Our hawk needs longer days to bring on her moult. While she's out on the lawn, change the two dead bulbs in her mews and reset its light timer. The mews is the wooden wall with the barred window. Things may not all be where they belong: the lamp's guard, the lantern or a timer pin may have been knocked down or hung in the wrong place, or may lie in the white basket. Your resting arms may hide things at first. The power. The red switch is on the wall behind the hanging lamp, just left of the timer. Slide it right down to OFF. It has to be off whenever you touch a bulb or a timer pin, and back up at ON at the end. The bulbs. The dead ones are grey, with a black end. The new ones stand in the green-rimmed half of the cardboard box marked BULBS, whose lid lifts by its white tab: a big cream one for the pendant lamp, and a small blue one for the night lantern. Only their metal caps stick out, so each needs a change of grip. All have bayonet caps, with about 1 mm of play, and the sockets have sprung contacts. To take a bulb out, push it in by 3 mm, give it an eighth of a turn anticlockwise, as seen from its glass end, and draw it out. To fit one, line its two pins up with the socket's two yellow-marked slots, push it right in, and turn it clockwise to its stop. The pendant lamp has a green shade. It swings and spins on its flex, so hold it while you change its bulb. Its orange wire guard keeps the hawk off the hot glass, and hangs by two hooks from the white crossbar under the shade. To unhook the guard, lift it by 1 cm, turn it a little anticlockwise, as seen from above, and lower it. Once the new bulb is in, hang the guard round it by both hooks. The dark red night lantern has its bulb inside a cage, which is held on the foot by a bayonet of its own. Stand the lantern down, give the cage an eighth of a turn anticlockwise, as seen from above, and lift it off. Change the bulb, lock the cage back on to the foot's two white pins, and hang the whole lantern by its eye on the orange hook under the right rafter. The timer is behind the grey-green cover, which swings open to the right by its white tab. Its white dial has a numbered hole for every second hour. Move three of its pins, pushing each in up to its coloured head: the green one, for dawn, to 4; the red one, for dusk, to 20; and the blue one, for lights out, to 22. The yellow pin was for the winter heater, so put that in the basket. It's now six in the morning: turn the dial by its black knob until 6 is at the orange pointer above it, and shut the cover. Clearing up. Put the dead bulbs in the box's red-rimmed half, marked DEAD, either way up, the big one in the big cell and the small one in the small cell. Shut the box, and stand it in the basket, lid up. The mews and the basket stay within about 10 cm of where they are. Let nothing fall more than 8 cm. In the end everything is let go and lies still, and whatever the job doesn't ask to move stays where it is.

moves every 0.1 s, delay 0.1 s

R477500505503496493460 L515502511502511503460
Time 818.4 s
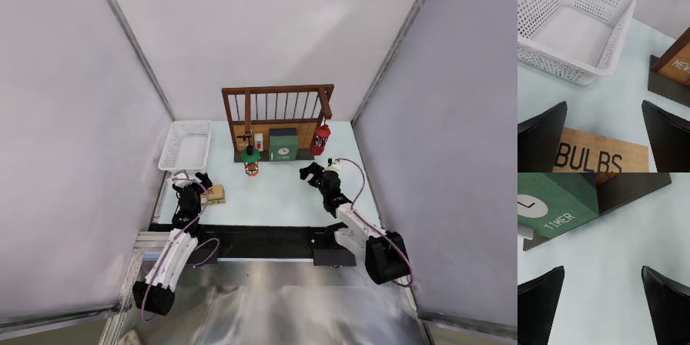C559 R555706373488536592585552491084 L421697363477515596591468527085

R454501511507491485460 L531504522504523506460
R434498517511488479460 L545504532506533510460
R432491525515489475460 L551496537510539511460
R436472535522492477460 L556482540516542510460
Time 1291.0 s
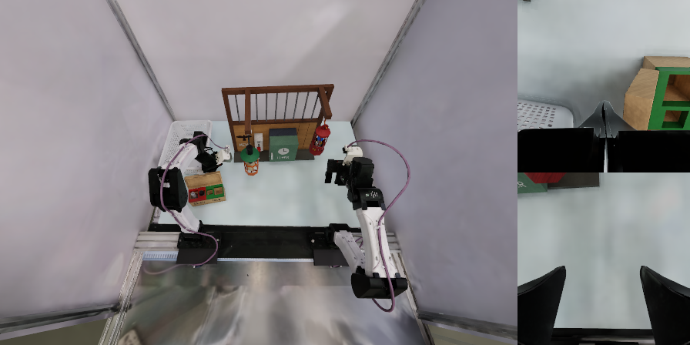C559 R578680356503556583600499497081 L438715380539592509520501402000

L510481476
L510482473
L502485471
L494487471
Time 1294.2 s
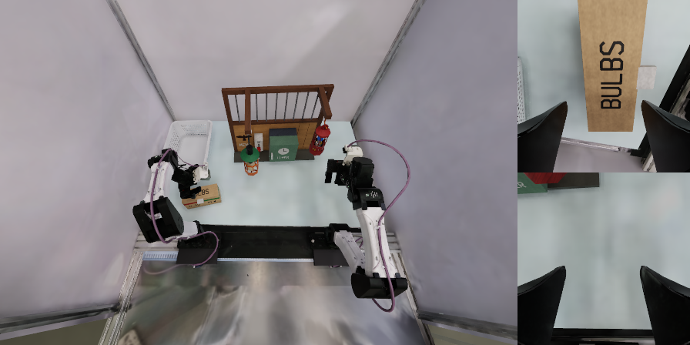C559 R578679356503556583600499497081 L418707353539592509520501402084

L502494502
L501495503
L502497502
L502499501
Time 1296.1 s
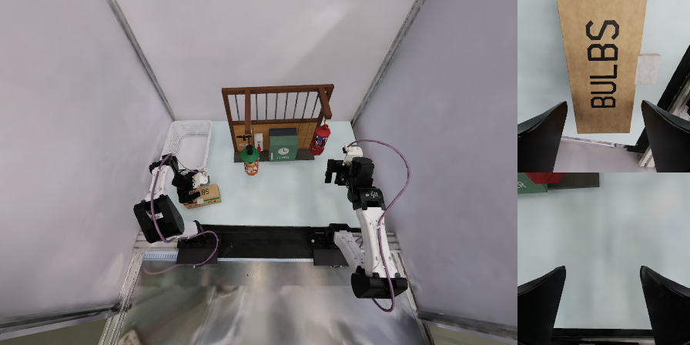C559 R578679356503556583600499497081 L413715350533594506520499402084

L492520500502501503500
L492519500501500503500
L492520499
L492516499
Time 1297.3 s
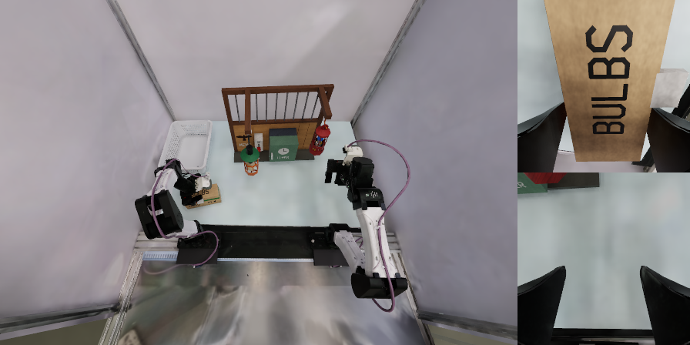C559 R578679356503556583600499497081 L413724351532594507520500402084

L494508495
L494508494
L495507495
L496503498
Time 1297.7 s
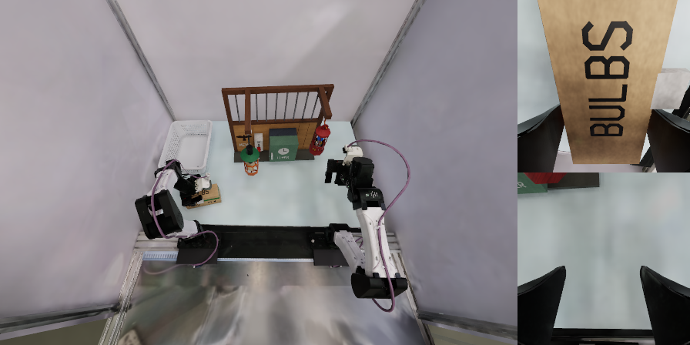C559 R578679356503556583600499497081 L412725350531595507521500402084

L497501501
hold
hold
hold
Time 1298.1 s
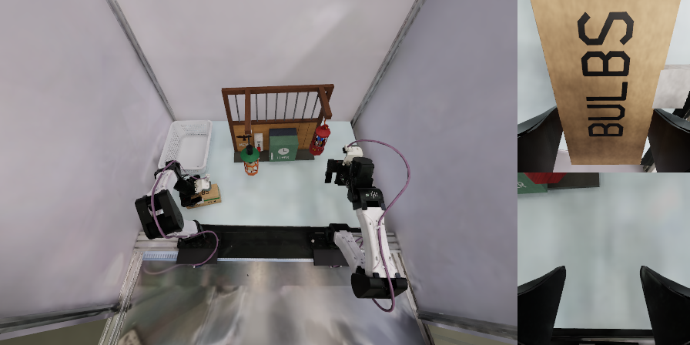C559 R578679356503556583600499497081 L411726350530595507520501402084

hold
hold
L501500499500500500460
L501500499500500500460
L501500499500500500460
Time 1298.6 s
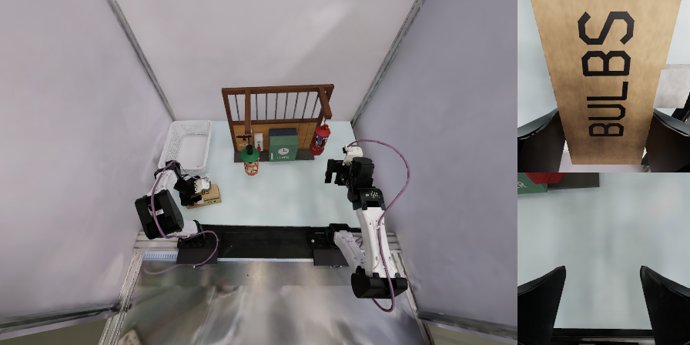C559 R578679356503556583600499497081 L411726350530595507520501402071

L501499500500500500460
L501500499500500500460
L501499499500500500460
L501483499
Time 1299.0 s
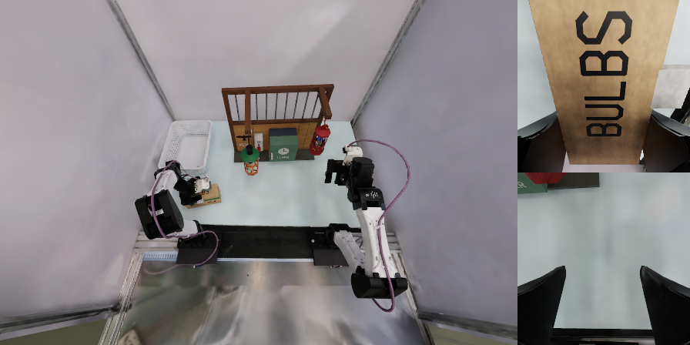C559 R578679356503556583600499497081 L411726350530595507520501402068

L501466499
L501449499
L500436502
L500433507503497499490
L501438507500494498490
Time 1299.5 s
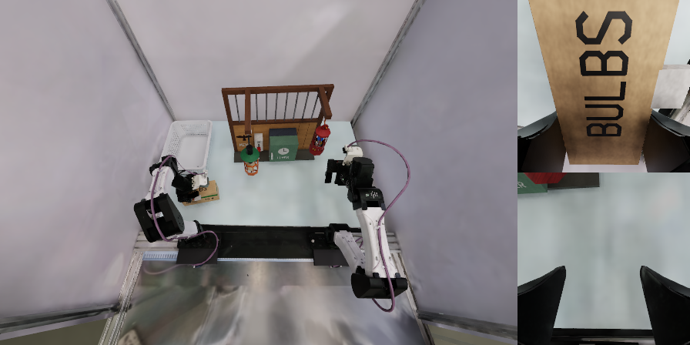C559 R578679356503556583600499497081 L410715351528596508520502402068

L500445518498487497490
L498450530498480497490
L494459546498471496490
L493465557500465496490
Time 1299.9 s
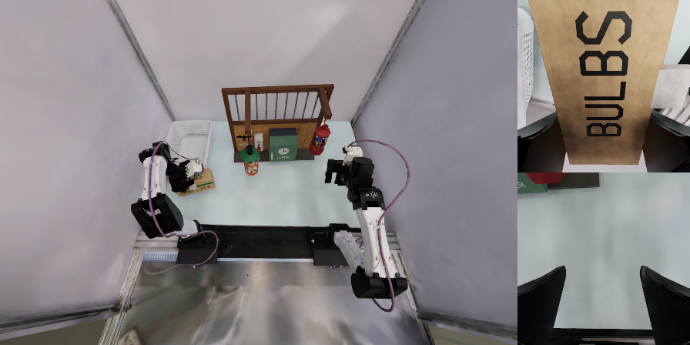C559 R578679356503556583600499497081 L407699358527596512531503405068

L492471564503461495490
L491475569505458494490
L490480573509457494490
L489483579512456494490
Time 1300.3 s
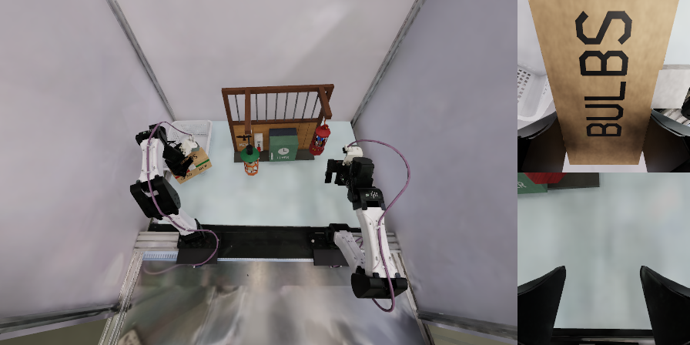C559 R578679356503556583600499497081 L403694375525595519562500421068

L488484584515456494490
L487483588517455495490
L485481591518455495490
L485480591519455496490
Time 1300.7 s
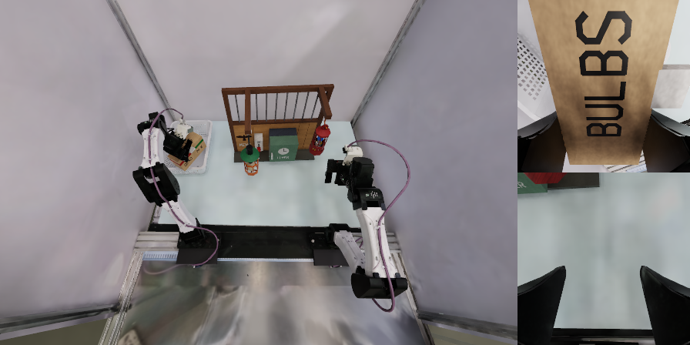C559 R578679356503556583600499497081 L398695397517593533590499457068

L487483583518460497490
L488488574516465498490
L492497557512474499490
L494504545508481500490
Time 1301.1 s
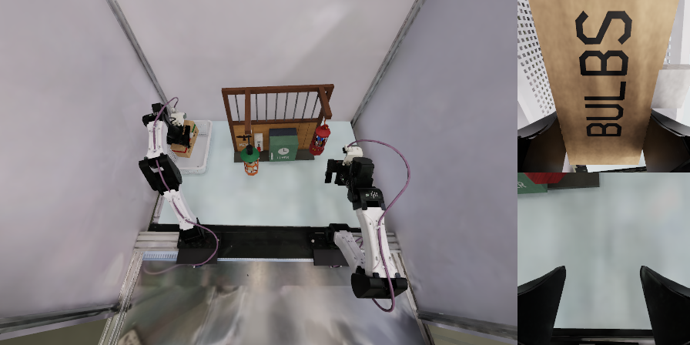C559 R578679356503556583600499497081 L395698413507591541599499486068

L496511533505488501490
L498514527503493502490
L499503524506496503490
L500491524509498504490
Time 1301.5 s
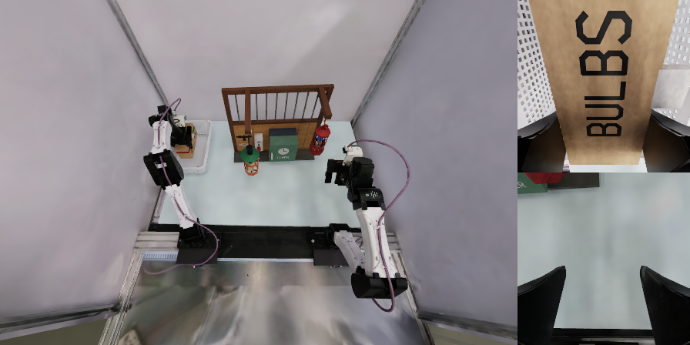C559 R578679356503556583600499497081 L394708416504594535600497499068

L500481524512499504490
L500477524513499504490
L500478523512499503490
L500478522511499503490
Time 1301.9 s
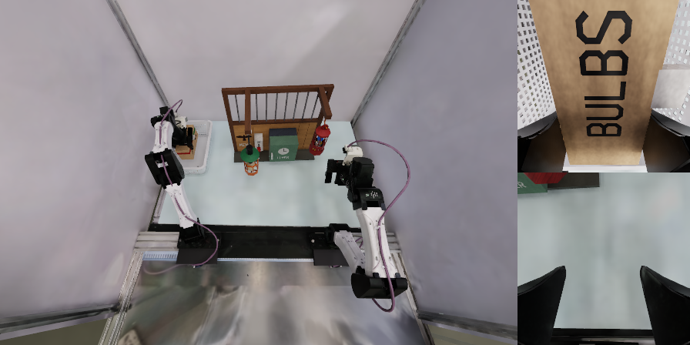C559 R578679356503556583600499497081 L394710417502594534600498500068

L501479520511500503490
L500480517509500502490
L499485512507500502490
L498487506505500501490
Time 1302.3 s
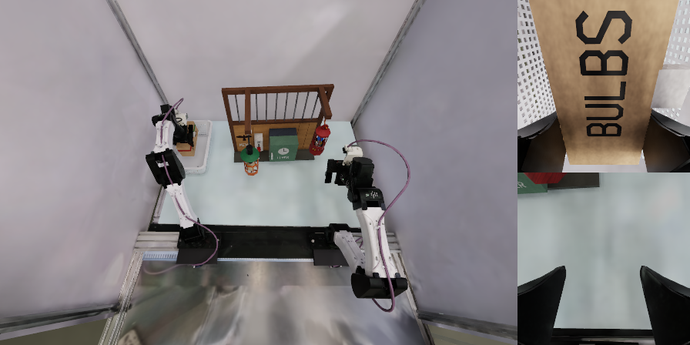C559 R578679356503556583600499497081 L395708421501592540600499499068

L497492502
L498495498
L499496497
L499496497
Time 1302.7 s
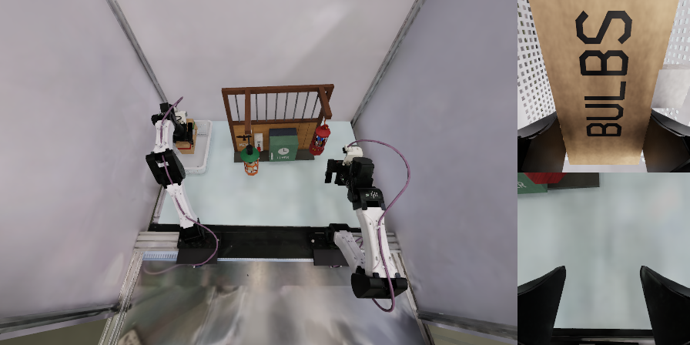C559 R578679356503556583600499497081 L394706423500590543600500500068

L499496497
L499497497
L500500498
L501503498
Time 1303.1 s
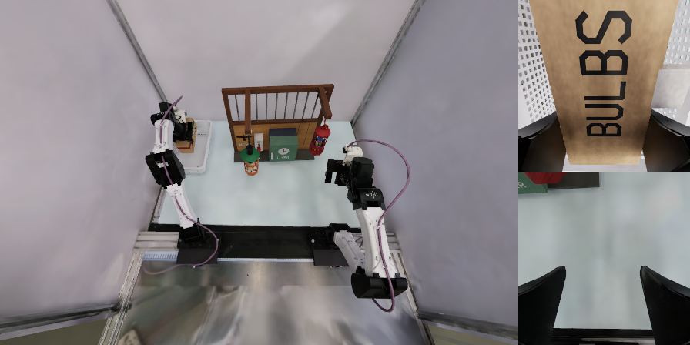C559 R578679356503556583600499497081 L394704423500590544600500500068

L501505498
L501506498
L501505498
L501505499
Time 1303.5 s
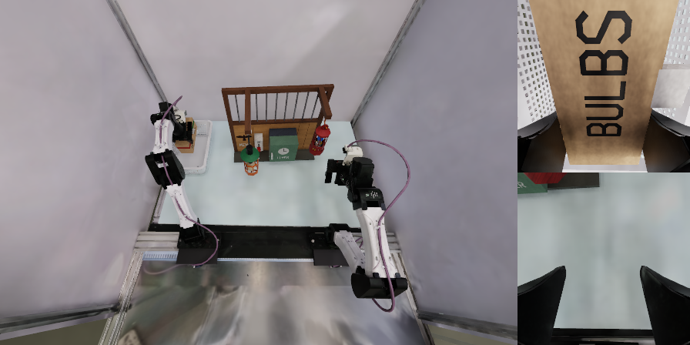C559 R578679356503556583600499497081 L394704423500590544600500500068

L501503500
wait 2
L500514501497500500490
L500527501494500500490
L499538500492500500490
L498546500490500500490
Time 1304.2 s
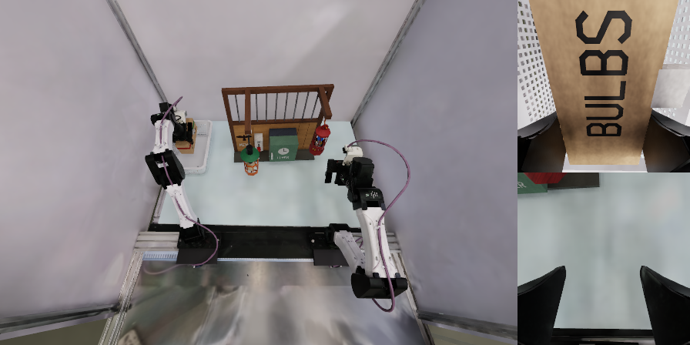C559 R578679356503556583600499497081 L394705423500590543600500500068

L498548500490500500490
L498548499489499500490
L498543498490500500490
L498537499492500501490
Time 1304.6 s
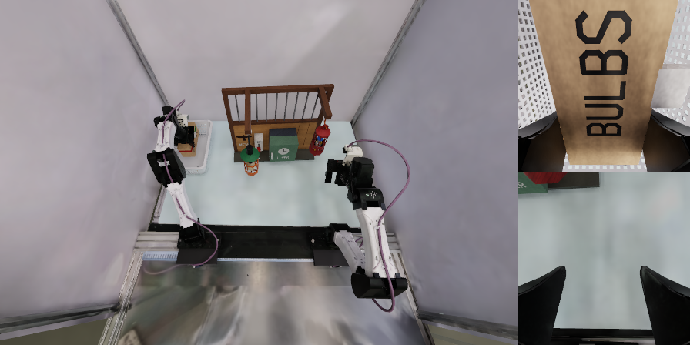C559 R578679356503556583600499497081 L394714423501593538600499500068

L498530499493500501490
L498527500494500501490
L498528499494500501490
L499529499494500501490
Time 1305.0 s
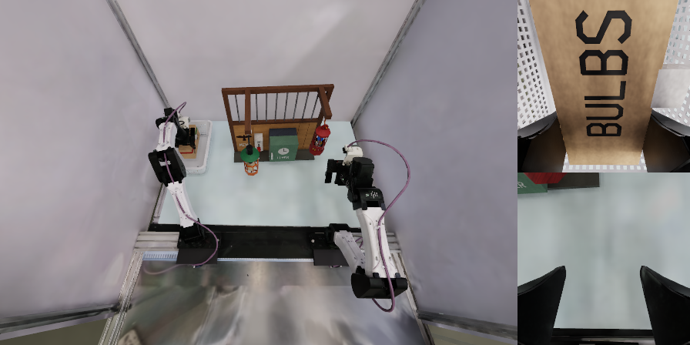C559 R578679356503556583600499497081 L394717423501593536600499500068

L498530499495500501490
L499531498495500501490
L499531497494500501490
L499527497494500501490
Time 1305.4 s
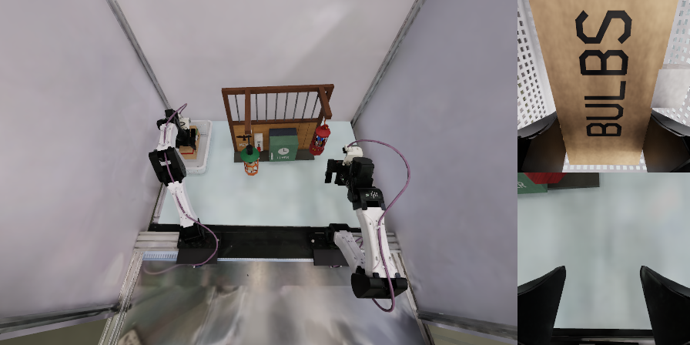C559 R578679356503556583600499497081 L394719423501593536600499500068

L499523498495500501490
L499522498495500501490
L499522497495500501490
L499522496494500501490
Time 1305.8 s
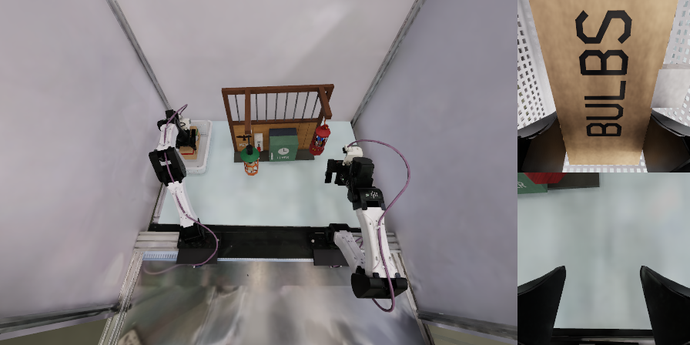C559 R578679356503556583600499497081 L394720423501593536600499500068

L499522496494500501490
L499521496494500501490
L500515496496500501490
L501505498
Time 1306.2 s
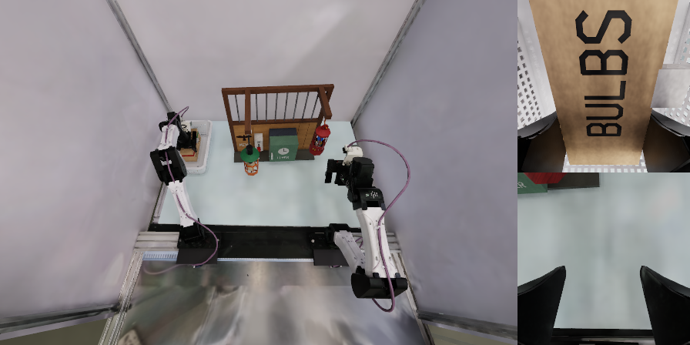C559 R578679356503556583600499497081 L394725423501594533600499500068

L501500498
L501500498
L501500498
L501500498
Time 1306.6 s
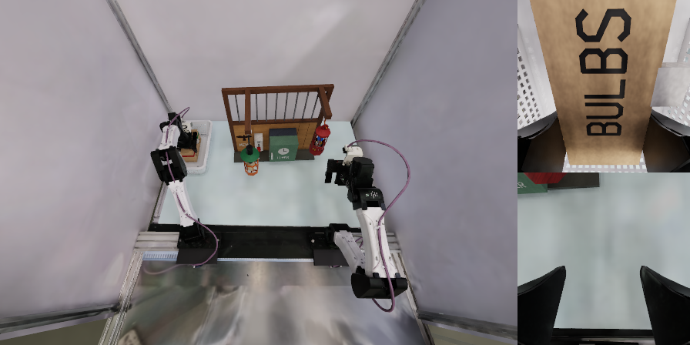C559 R578679356503556583600499497081 L394725423500595532600500500068

L501500498
L501500498
L501500498
L501500498
L501500498
L501500498
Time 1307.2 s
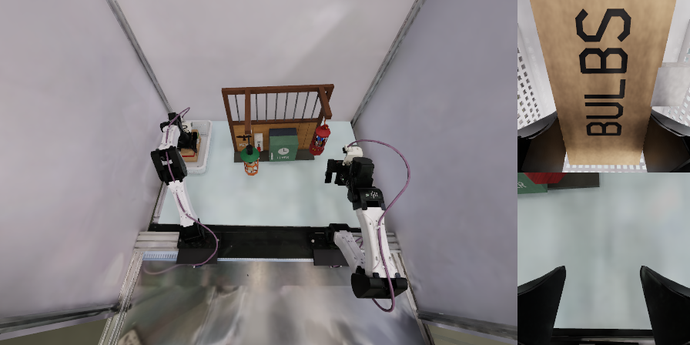C559 R578679356503556583600499497081 L394725423500595532600500500068

L501500499
L501500500
L500500500500500500514
L500500500500500500511
L500500500500500500511
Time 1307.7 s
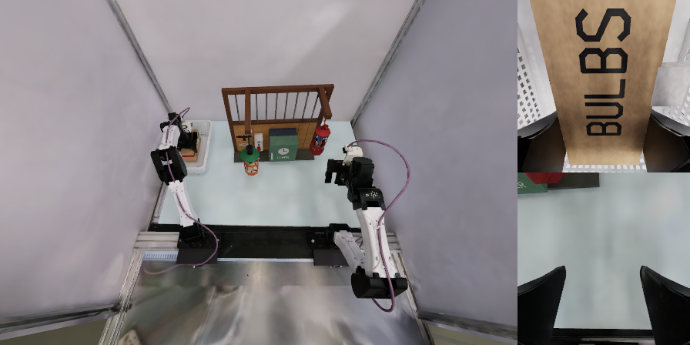C559 R578679356503556583600499497081 L394726423500595532600500500073

L500498501
L500497502
L500497502
L500497502
L500497502
L500479501
L500462501
L500445501
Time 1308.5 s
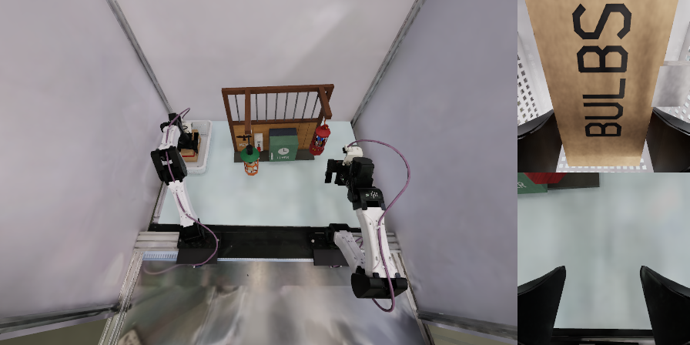C559 R578679356503556583600499497081 L394725423500595532600500500079

L501438498
L507448490498501498500
L513465481495503496500
L528487472497508493460
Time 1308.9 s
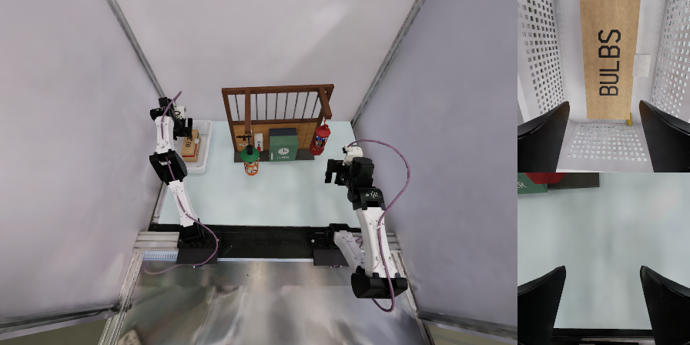C559 R578679356503556583600499497081 L393700427497590544600503500079

L542496469502514491460
L558495467513520489460
L566474481530524488460
L570465493542526487463
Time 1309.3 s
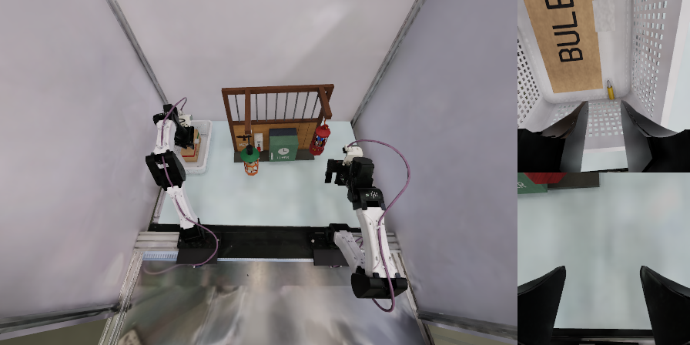C559 R578679356503556583600499497081 L405704412510593536599494489028

L571466499546527486480
L572474500545528485500
L573479498543529485500
L574480497541529484500
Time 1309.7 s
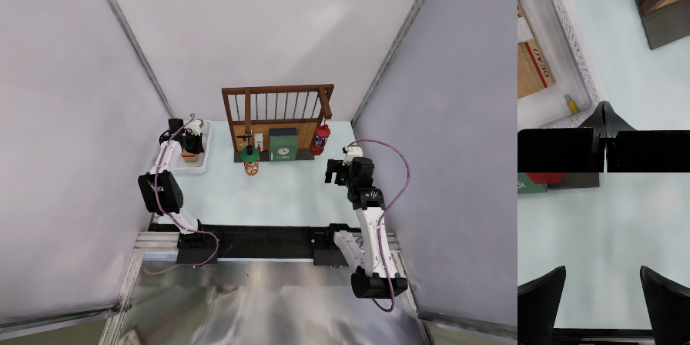C559 R578679356503556583600499497081 L425698403532573560592489463000

L574478496541528484500
L572480500539527483500
L569484502536525483500
L564492508531522482500
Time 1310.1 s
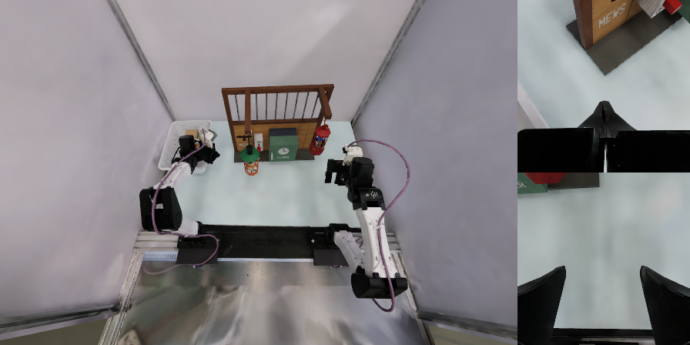C559 R578679356503556583600499497081 L447699397558546567578493438000

L561500511528520481500
L558509516523518481500
L555516516519516482500
L550509516517512484500
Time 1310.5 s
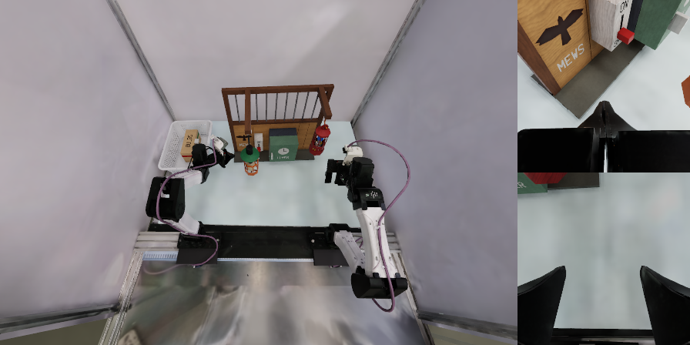C559 R578679356503556583600499497081 L467706400577521560562496422000

L546502516517509485500
L542497516514506488500
L540497519512504489500
L526491519510501492500
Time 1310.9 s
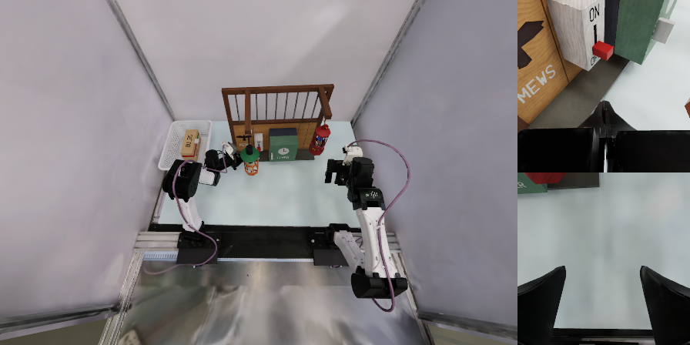C559 R578679356503556583600499497081 L479712402584509554555497416000

L513488516508499494500
L502490510505498496500
L498492509503498496500
L498495508502498497500
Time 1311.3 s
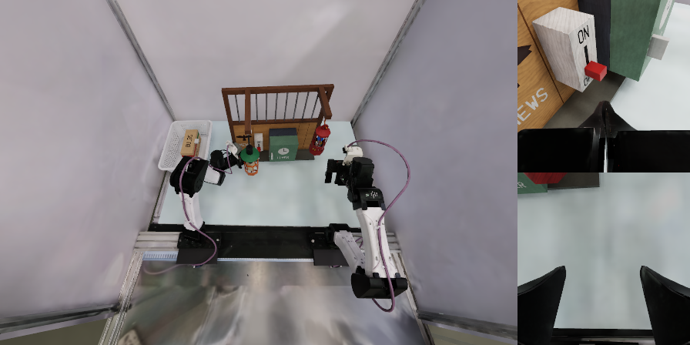C559 R578679356503556583600499497081 L485710404585502552552501415000

L498497508501498497500
L498500507
L499502505
L499503502
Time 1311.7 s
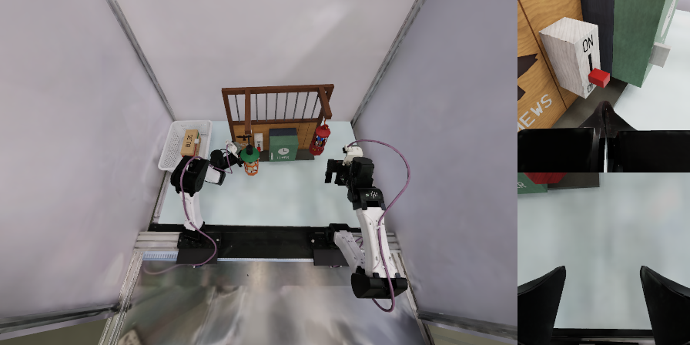C559 R578679356503556583600499497081 L485709405585499553553501415000

hold
hold
hold
hold
